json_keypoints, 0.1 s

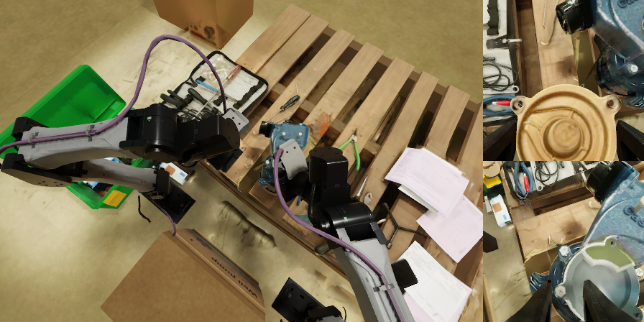R 248 21 228, 25 63 -73, 93 -37 0, 22. L 210 168 254, 55 -8 -83, -15 -99 -1, 70. Camera 56 5 768, 26 20 -95, 61 -79 0
{"right": {"points": [218.0, -55.3, 316.3, 228.3, 28.4, 228.4, 267.6, 13.0, 228.4]}, "left": {"points": [143.6, 177.5, 353.8, 202.8, 123.2, 253.9, 216.8, 212.4, 254.5]}}

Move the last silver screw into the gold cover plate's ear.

{"right": {"points": [214.4, -56.4, 314.9, 222.1, 29.5, 228.8, 262.2, 15.4, 228.8]}, "left": {"points": [143.4, 177.5, 353.9, 203.4, 128.3, 254.0, 215.8, 207.5, 254.6]}}
